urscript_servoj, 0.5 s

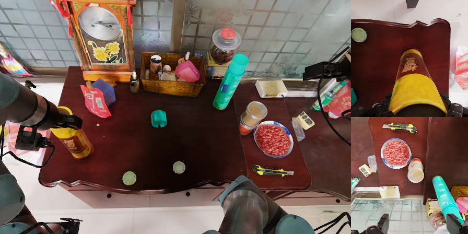R joints 44 -127 110 -95 -71 -42, 372 -422 526, 48 -3 -88, 1 100 -3, 88. L joints 44 -132 133 -104 -78 -38, 319 288 352, 30 -2 -95, 12 99 1, 74. Camera -10 14 959, 51 -8 -86, -3 -100 8
servoj([0.7632, -2.2104, 1.9241, -1.6655, -1.2396, -0.7385]) # right
rq_move(0) # right
servoj([0.7653, -2.3007, 2.3184, -1.8229, -1.3682, -0.6592]) # left
rq_move(40) # left

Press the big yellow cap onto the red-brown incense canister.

servoj([1.1733, -1.8962, 2.1774, -2.0884, -1.3732, -0.6374]) # left
rq_move(156) # left
